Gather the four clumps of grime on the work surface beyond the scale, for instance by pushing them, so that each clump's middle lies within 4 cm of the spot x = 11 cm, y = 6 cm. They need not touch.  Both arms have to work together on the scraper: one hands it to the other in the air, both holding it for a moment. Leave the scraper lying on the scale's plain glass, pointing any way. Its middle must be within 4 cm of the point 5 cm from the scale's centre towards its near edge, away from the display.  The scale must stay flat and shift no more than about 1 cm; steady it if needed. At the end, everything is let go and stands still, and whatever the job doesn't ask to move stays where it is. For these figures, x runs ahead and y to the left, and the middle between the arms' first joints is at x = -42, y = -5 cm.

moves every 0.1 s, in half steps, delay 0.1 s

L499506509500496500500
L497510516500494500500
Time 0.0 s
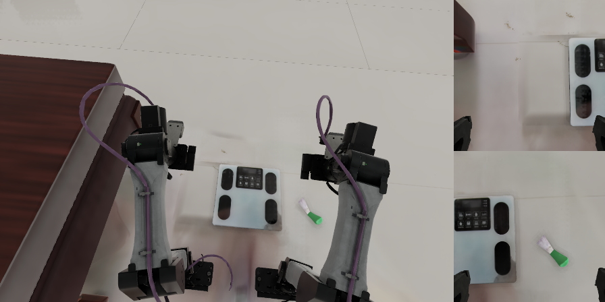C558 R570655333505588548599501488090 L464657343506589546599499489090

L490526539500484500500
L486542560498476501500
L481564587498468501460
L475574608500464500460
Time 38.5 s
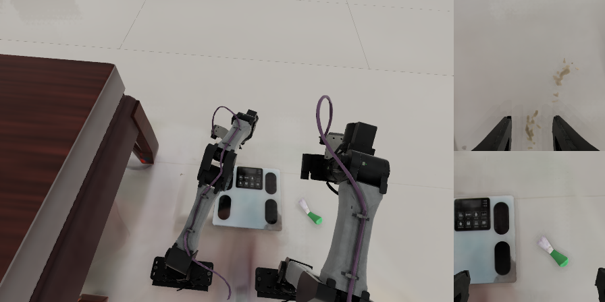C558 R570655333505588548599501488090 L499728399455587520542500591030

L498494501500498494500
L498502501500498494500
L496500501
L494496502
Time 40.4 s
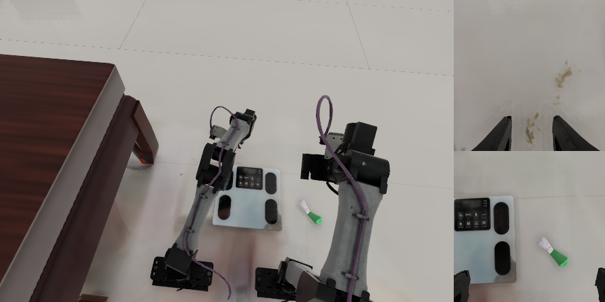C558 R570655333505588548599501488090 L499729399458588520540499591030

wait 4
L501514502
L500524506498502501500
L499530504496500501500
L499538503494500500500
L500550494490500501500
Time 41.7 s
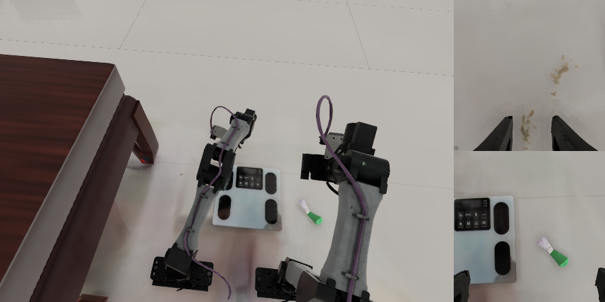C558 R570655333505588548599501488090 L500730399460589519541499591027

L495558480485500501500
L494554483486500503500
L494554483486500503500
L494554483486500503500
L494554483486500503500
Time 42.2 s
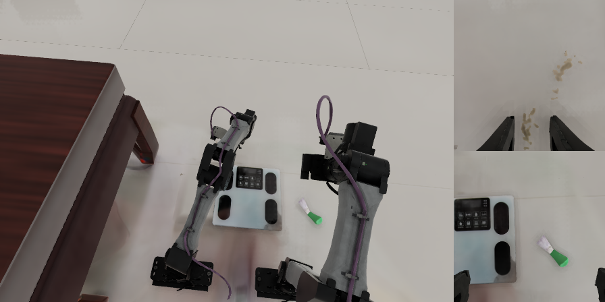C558 R570655333505588548599501488090 L501731399460590518541500591025

L494552483488500502500
L494552483488500502500
L494552483488500502500
L487528494497502505500
L481502506507502508500
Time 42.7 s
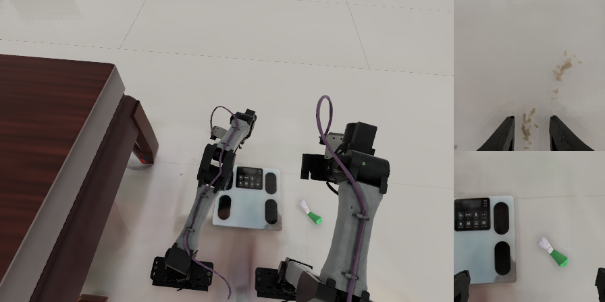C558 R570655333505588548599501488090 L501731399460590518541500591025

L482490510510502505500
L486480515512500504500
L488482515509500503500
L487484513509498503500
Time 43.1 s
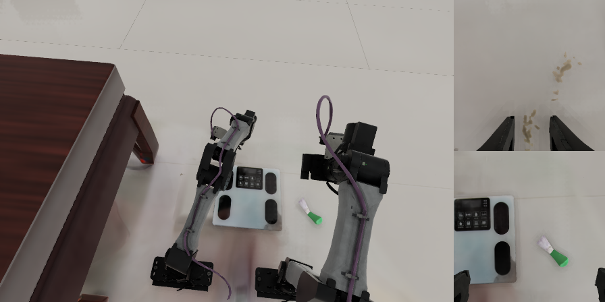C558 R570655333505588548599501488090 L500731399459589520542499591025

L485500507504498505500
L484516501500498506500
L484526497497498505500
L485534492496498506500
L485534492496498506500
L483534493496498506500
L485534492495498504500
L485534492495498504500
L485534492495498504500
L485534492495498504500
L485534492495498504500
L485534492495498504500
L485532492493498504493
L487530494493498504493
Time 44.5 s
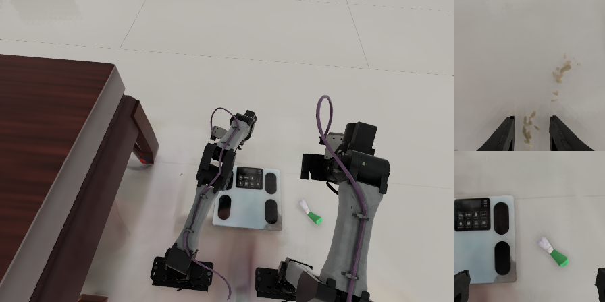C558 R570655333505588548599501488090 L500731399459589520542499591022

L488528496495498504490
L491526497497498503493
L491526497497498503493
L491528497
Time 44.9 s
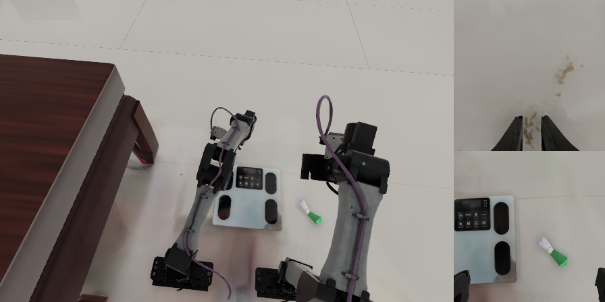C558 R570655333505588548599501488090 L500731399458589520542500591012

L491526497
L492526496
L492526496
L492526496
L492526496
L492526496
L492524496
L492526496
L492526496
L492526496
L498476507504500501500
L504426518515502499500
L506410532513524500500
L510394547513544502500
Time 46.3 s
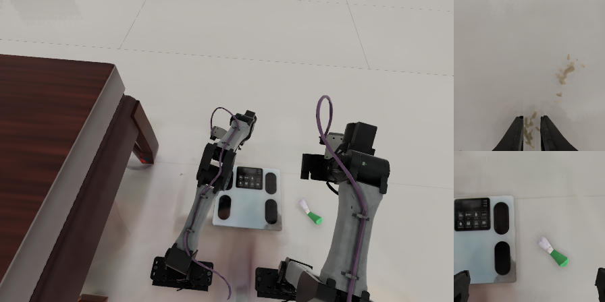C558 R570655333505588548599501488090 L500731398458589519543501590012

L510418554515558501500
L510444556516564499500
L508476542514546497500
L511494539513528494500
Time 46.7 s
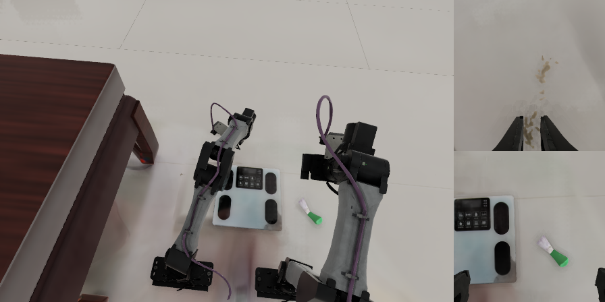C558 R570655333505588548599501488090 L500728401463589527564504577012

L513496532512514492500
L511500521508508493500
L505496515507504496500
L504496511507502496500
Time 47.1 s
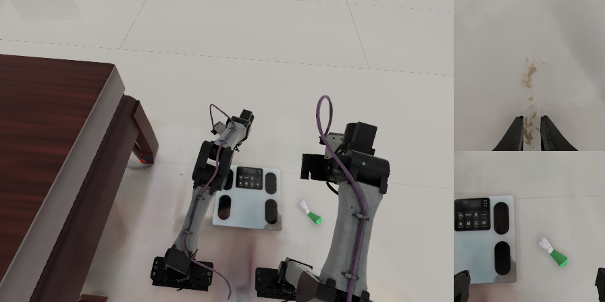C558 R570655333505588548599501488090 L501731403466589530570503571012

L503496509507502496500
L503496509505502496500
L503496509505502496500
L503496509505500496500
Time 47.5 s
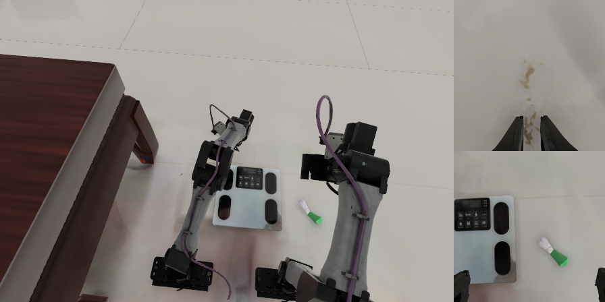C558 R570655333505588548599501488090 L501731403467589531571502571012

L503496509505500496500
L503496509505500496500
L504484511507500496509
L505474515509500495509
L506454519513500496507
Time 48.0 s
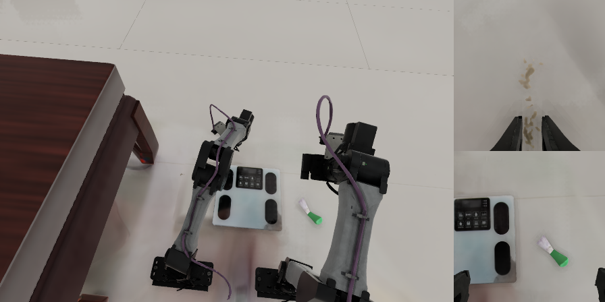C558 R570655333505588548599501488090 L501731403467589531571502571017

L508434525518500496500
L508394523518500496500
L507354521518500496500
L484354501520492495500
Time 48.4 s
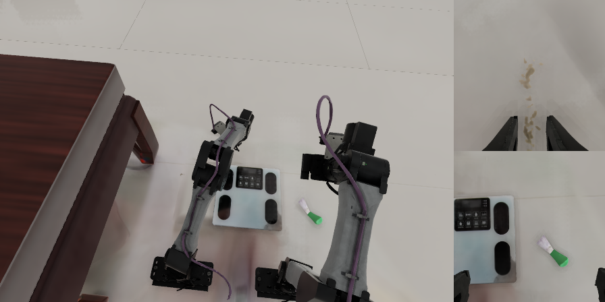C558 R570655333505588548599501488090 L501728403467589531571502571020

L456374477520484497500
L417406442520470502509
L392430431523458505509
L379444429528448507505
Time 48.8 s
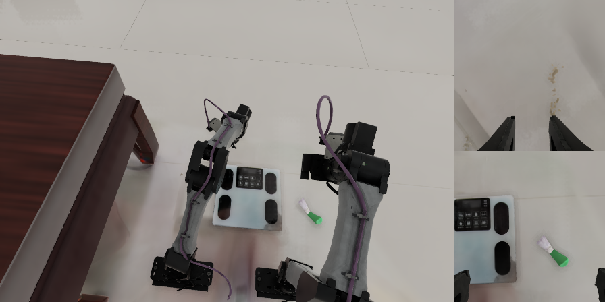C558 R570655333505588548599501488090 L494718395465589529566502575027

L379444435532446508500
L380446439535446509500
L380450439535446511500
L383468442532446514500
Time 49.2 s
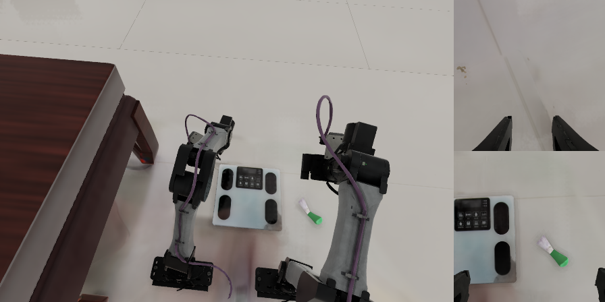C558 R570655333505588548599501488090 L473718377453586519542503591029

L389484447530446515500
L423496473528458514500
L454502496527468512500
L480506511522482509500
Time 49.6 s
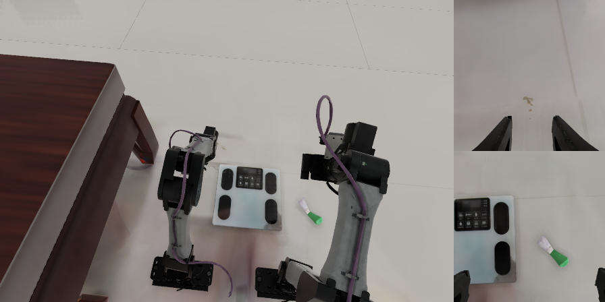C558 R570655333505588548599501488090 L459722367445583511521501598029

L488520508513488508500
L491532497503492508500
L489534491498494507500
L491514497503496508500
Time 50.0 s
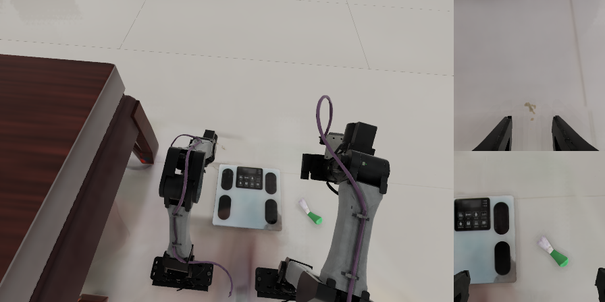C558 R570655333505588548599501488090 L459729367444583508517502599029

L492496503506498506500
L492486509508498506500
L492484509508498506500
L492484509508498506500
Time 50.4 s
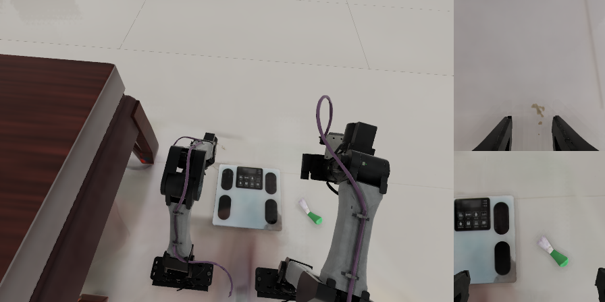C558 R570655333505588548599501488090 L459730366444583508517502599029

L492484509508498506500
L492484507508498506500
L494486506506498504500
L495488504
L497488505
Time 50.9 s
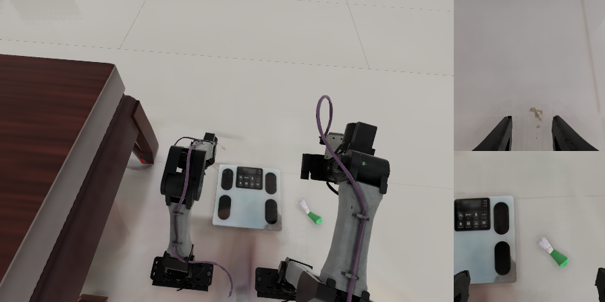C558 R570655333505588548599501488090 L458730366442581509516501599029

L499490504
L501490504
L501490504
L501492504
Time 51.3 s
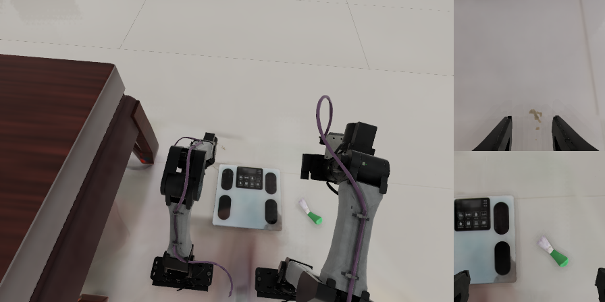C558 R570655333505588548599501488090 L458729367442581509516500599029

L501494502
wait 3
L495510504
L491522510
L492526507497502499500
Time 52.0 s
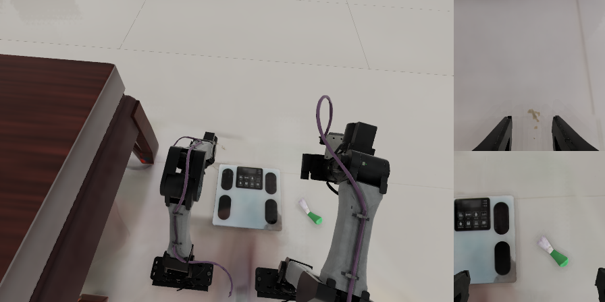C558 R570655333505588548599501488090 L458728367442581510515499599029

L494530502
L501534496493504498500
L502538489489504499500
L503542484487502498500
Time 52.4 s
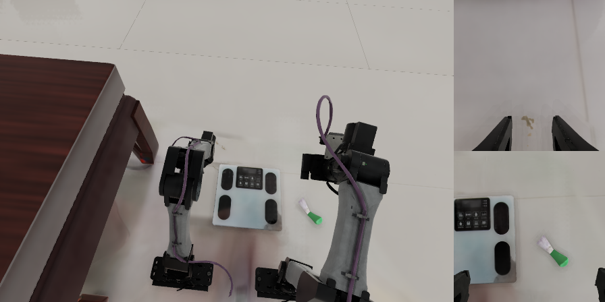C558 R570655333505588548599501488090 L457728368442581511515497599029

L504546480485502499500
L502544482487502498495
L503538484489502498495
L503534484489502498486
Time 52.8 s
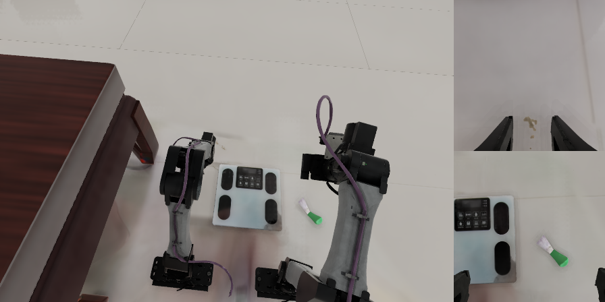C558 R570655333505588548599501488090 L457730368442581510515499599025

L503536484489502498489
L503534484489502498487
L504534486491502497492
L504530486491502497500
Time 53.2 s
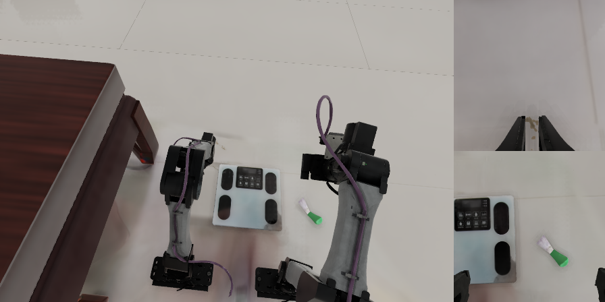C558 R570655333505588548599501488090 L456731367442581509515500599004

L504528488492502496500
L504528488492502496500
L504528488492502496500
L504526488492502496500
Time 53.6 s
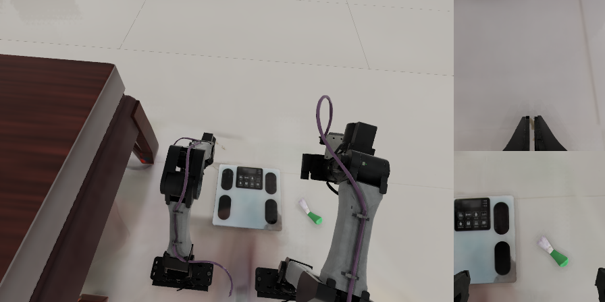C558 R570655333505588548599501488090 L456731367442581509516500599003

L504526488492500496500
L504528488492500496500
L504526488492500496500
L504526488492500496500
L504526488494500496500
L505514496497502499500
L504502505503502501500
L503490508505502503505
L504476511505502503505
L504472513510498509522
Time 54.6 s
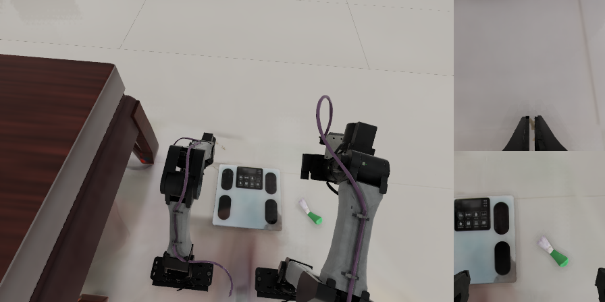C558 R570655333505588548599501488090 L456731368441580509516500599005

L504466513514494516521
L502472512513494514511
L501480510510494511500
L497494503504496507500
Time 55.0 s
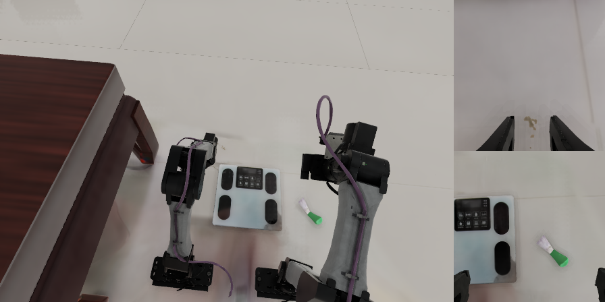C558 R570655333505588548599501488090 L457729368438578510514498599025

L496502499500496506500
L496502499500498506500
L496498501
L497492503
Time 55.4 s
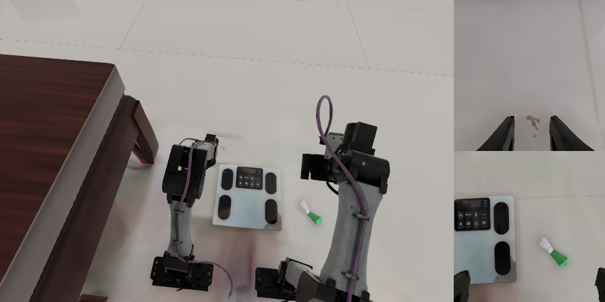C558 R570655333505588548599501488090 L457731367438578509514499599025

L497490503504498505500
L497490503504498505500
L497490503504498505500
L497490503
L499492503
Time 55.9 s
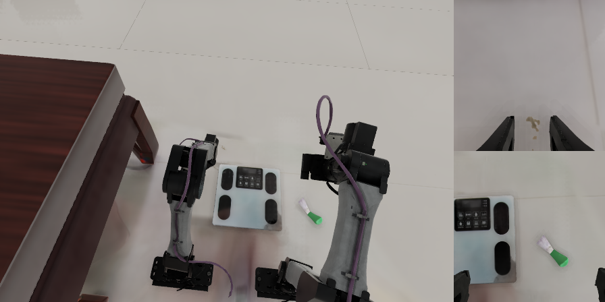C558 R570655333505588548599501488090 L456730367437577509513498599025

L499494503
L501494504
L501496504
L501496504
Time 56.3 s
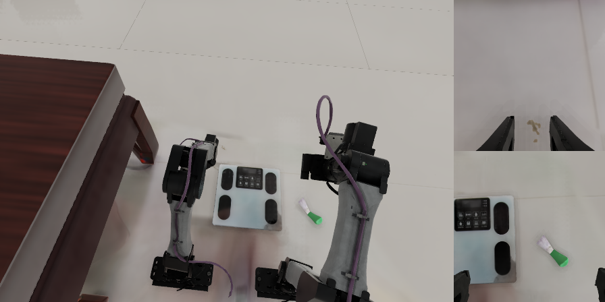C558 R570655333505588548599501488090 L456730367436576509512498599025

L501498504
hold
hold
hold
hold
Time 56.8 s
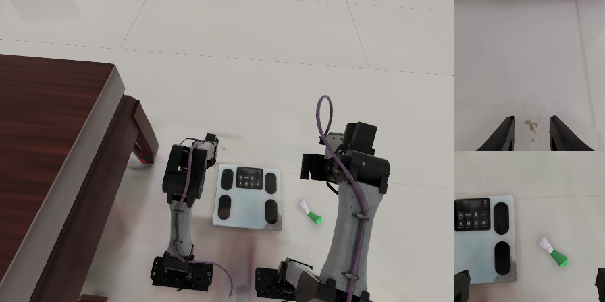C558 R570655333505588548599501488090 L456729368436576510512498599025

hold
L503506503
L506512504
L505516503497500499500
L505522496495500497500
L503524491493500498500
L504524488492500496500
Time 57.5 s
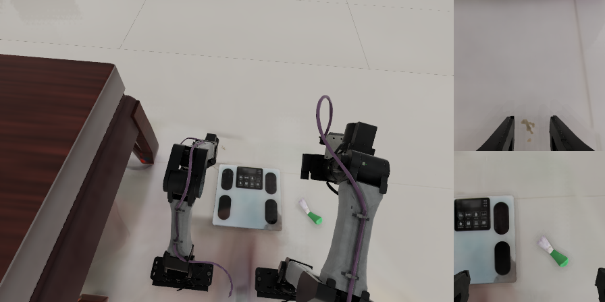C558 R570655333505588548599501488090 L456731368436576509512498599025

L504526488492500496500
L506526485492500496500
L506526485492500496494
L506526485492500496494
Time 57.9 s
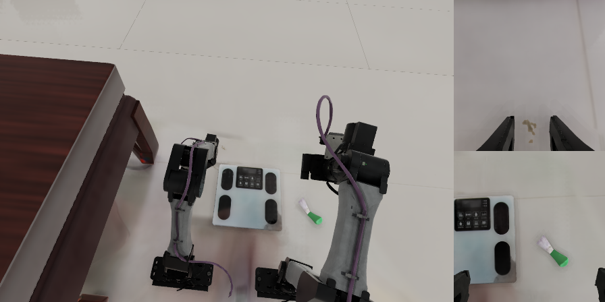C558 R570655333505588548599501488090 L456731368436576509512499599023

L506526487492500494488
L505526490494500494491
L506524492496500493493
L508524493496500493500
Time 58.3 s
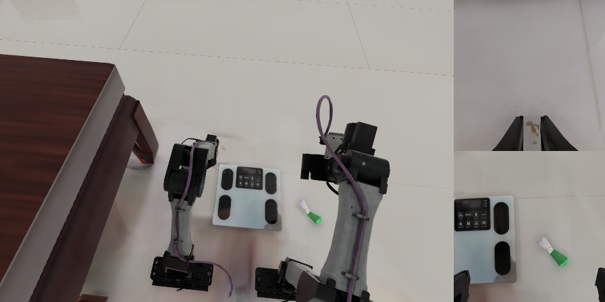C558 R570655333505588548599501488090 L456731367435575508512500599011

L510524492496500493500
L510526492496500493500
L508524493496500493500
L508524493497498491500
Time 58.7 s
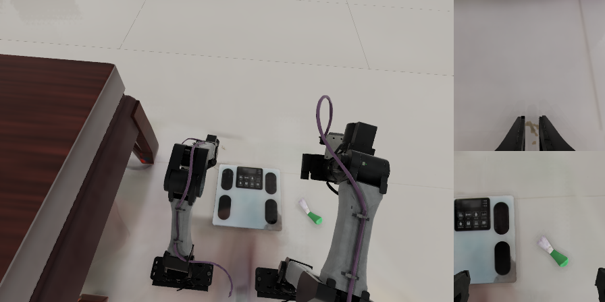C558 R570655333505588548599501488090 L456731367434575508513501599010

L508524493497498491500
L508524493497498491500
L510524492497500491500
L510524492497500491500
L510524492497500491500
L510524492497500491500
L510524492497500491500
L510524492497500491500
L510524492497500491500
L508522493497500492500
L508522493497500492500
L508522493497500492500
L508522493497500492500
L508522493497500492500
L508522493497500492500
L506522494497498492500
L506522494497498492500
L506522494497500492500
L508522493497500492500
L509522495497500492500
L508522493497500492500
L508524493497500492500
L508524493497500491500
L508524493497500491500
L508524493497500491500
L510524492497500491500
L510524492497500491500
L510524492497500491500
L510524492497500491500
L510524492497500491500
L510524492497500491500
L510524492497500491500
L510524492499500492505
L508524493499500492505
L508524493499500492500
L511524494499498490500
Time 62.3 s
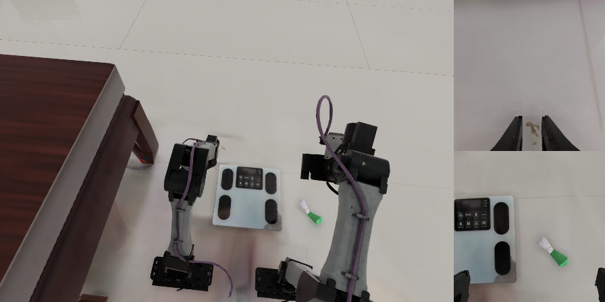C558 R570655333505588548599501488090 L456731367434574508513501599014

L511524494499500490494
L511522494499500490494
L510524492499500490500
L511524494499500490500
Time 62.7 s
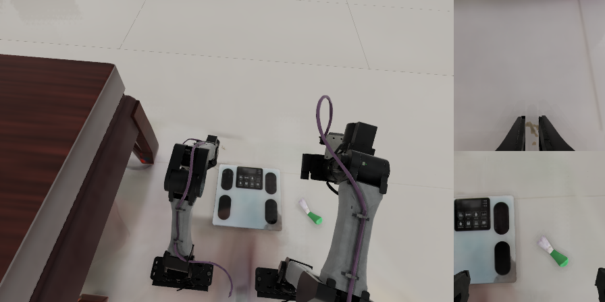C558 R570655333505588548599501488090 L456731367433574508513500599009

L511524494499500490500
L511524494499500490500
L511524494499500490500
L510524492497500491500
L510524492497500491500
L510522492497500491500
L511524494499500490500
L511524494499500490500
L504486499502500493500
L497446503508500497500
L504444513508508497500
L513444521506514498500
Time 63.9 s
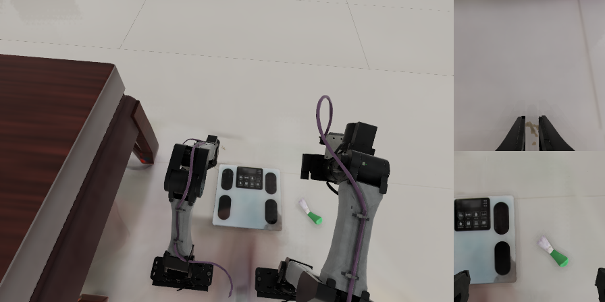C558 R570655333505588548599501488090 L456730368435575509513499599009

L532446544504528501500
L550450566503538501500
L572448594506546500500
L583450609506548500500
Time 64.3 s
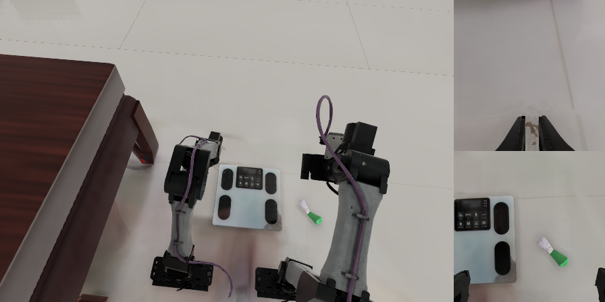C558 R570655333505588548599501488090 L463725374437575519527499596009

L583466609503548501500
L581482603499550504500
L579490598497550505500
L580490600499550504500
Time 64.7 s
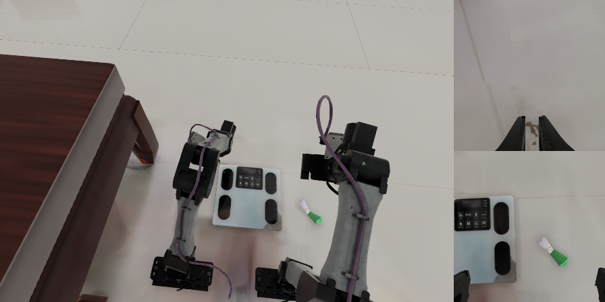C558 R570655333505588548599501488090 L476724390444576534549498587009

L572492594501548504500
L562496584503548503500
L541500558503538503500
L527500544503528503500
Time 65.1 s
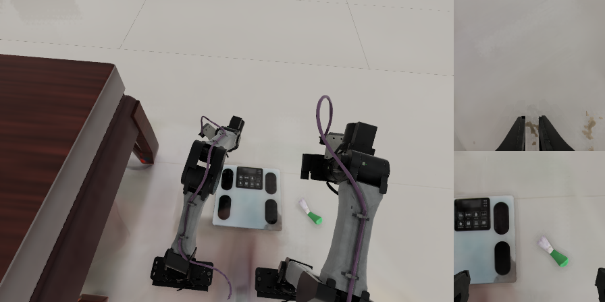C558 R570655333505588548599501488090 L485727401452576543567501574009

L517500532504518501500
L513506525504512499500
L509508520503508497500
L508508516503504497500
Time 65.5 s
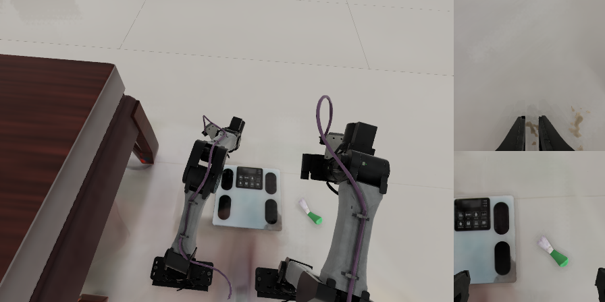C558 R570655333505588548599501488090 L487730403455577545572501569009

L505500515
L505494515506502498500
L505494515
L507494515
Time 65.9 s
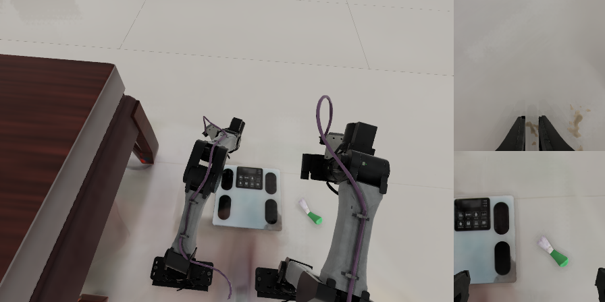C558 R570655333505588548599501488090 L488731403456577546573501569009

L506494513
L504494513
L504494511
L503494509
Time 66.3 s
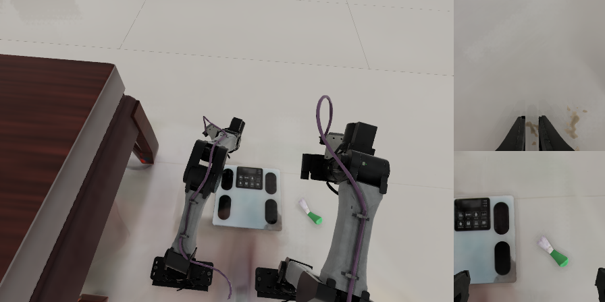C558 R570655333505588548599501488090 L488731404456577547573500568009

L502494506
L501496504
L501496504
L501496502
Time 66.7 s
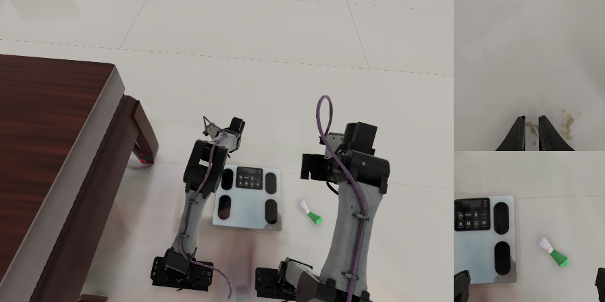C558 R570655333505588548599501488090 L488731404457577547573499568009

L501496502
L498496501
L498496501
L498496501
L500496500
L500496500
hold
L498496501
L498496501
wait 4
L499496498499500503509
L499496498499500503509
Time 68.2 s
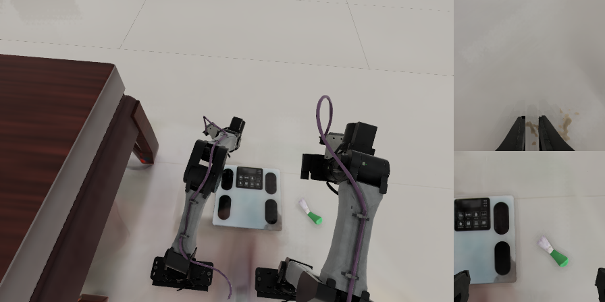C558 R570655333505588548599501488090 L489730405457577548573499568011

L499490498497500503506
L497488499
L497458499
L497432497
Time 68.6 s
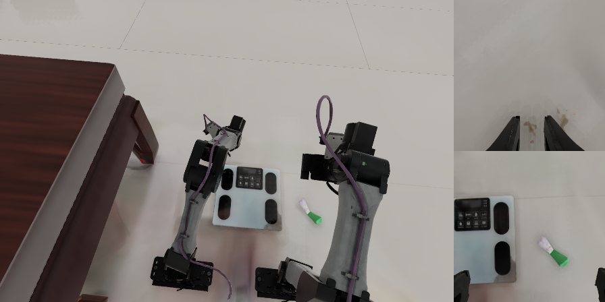C558 R570655333505588548599501488090 L489728405457577547573500568017

L497438492497510503500
L498446488498520501500
L501454478497546499500
L505468471496570493500
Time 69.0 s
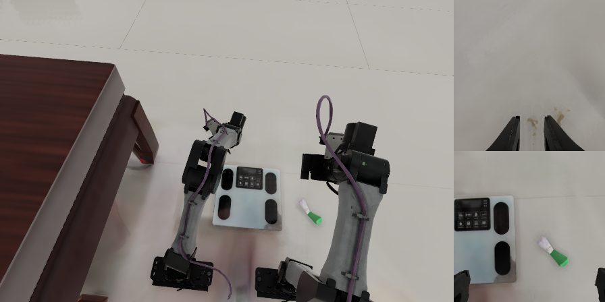C558 R570655333505588548599501488090 L489723404458578547577503564017

L507474472493590492512
L514470485496604489512
L522466490498614488507
L529468486499622490500
